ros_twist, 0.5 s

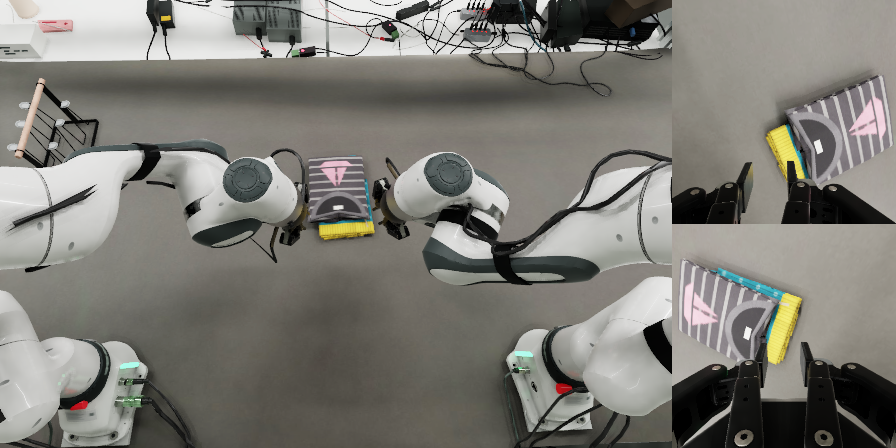R 316 -127 193, 25 18 -95, -89 -34 -30, 32. L 308 53 193, 23 -17 -96, 92 -27 27, 32. Camera -66 -7 1043, 39 -2 -92, -3 -100 1

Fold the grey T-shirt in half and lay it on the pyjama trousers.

right_twist: {linear: {x: -0.001, y: 0.000, z: -0.001}, angular: {x: 0.00, y: 0.00, z: 0.00}}
right_gripper: {position: 0.032}
left_twist: {linear: {x: -0.001, y: -0.001, z: 0.000}, angular: {x: 0.00, y: 0.00, z: 0.00}}
left_gripper: {position: 0.032}
